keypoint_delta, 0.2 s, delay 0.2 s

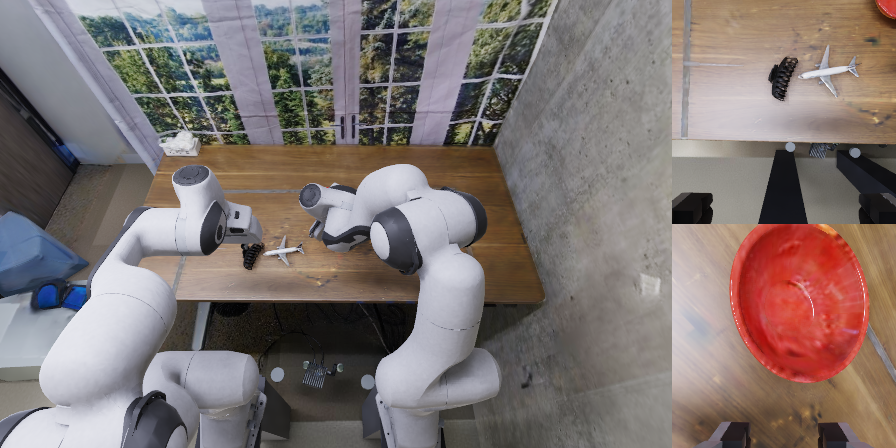R 13 1010 690, 28 89 35, 58 -45 68, 36. L -283 804 461, -1 100 1, 100 1 1, 78. Camera 1125, 1 83 55, 100 -1 0

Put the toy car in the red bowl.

R565498508479509460531518422
